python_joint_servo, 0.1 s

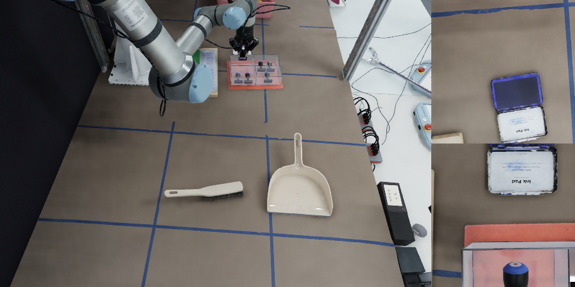R joints 32 -35 78 -92 112 -28, 485 5 93, 0 2 -100, 100 8 0, 14. L joints -42 -125 -110 -75 -119 -145, 460 185 202, 0 -2 -100, 100 -8 0, 38. Camera 417 -1132 1000, -3 57 -82, 100 6 1
right.servo_j([0.560, -0.615, 1.364, -1.597, 1.947, -0.491])
right.gripper.move(0.014)
left.servo_j([-0.731, -2.182, -1.913, -1.307, -2.069, -2.526])
left.gripper.move(0.038)

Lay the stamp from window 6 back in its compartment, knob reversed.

right.servo_j([0.561, -0.597, 1.345, -1.625, 1.944, -0.502])
right.gripper.move(0.000)
left.servo_j([-0.734, -2.193, -1.907, -1.275, -2.064, -2.512])
